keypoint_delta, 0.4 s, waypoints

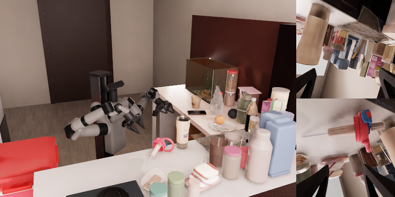R -43 720 1415, 64 73 -22, 58 -28 76, 49. L 154 730 1718, 63 41 -66, 60 29 75, 89. Base. Camera 878, 0 34 94, 100 0 0

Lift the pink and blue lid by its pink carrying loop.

R642491457494523544456530576 L536542386496429428430484479 B500500500
